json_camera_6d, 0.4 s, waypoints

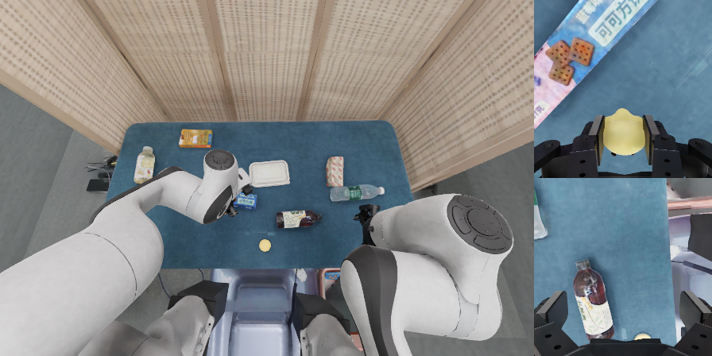R 247 158 541, 0 33 95, -12 94 -32, 85. L -155 113 755, -13 48 87, 58 75 -32, 30. Camera 876, 0 -34 -94
{"right": {"position": [0.247, 0.158, 0.541], "rotation": [0.992, 0.117, -0.041, -0.124, 0.938, -0.323], "gripper": 0.085}, "left": {"position": [-0.155, 0.113, 0.755], "rotation": [0.802, -0.462, 0.380, 0.583, 0.745, -0.324], "gripper": 0.030}}

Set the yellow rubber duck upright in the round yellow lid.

{"right": {"position": [0.247, 0.158, 0.541], "rotation": [0.992, 0.117, -0.041, -0.124, 0.938, -0.323], "gripper": 0.085}, "left": {"position": [-0.033, 0.221, 0.741], "rotation": [0.814, -0.531, 0.235, 0.580, 0.763, -0.285], "gripper": 0.030}}
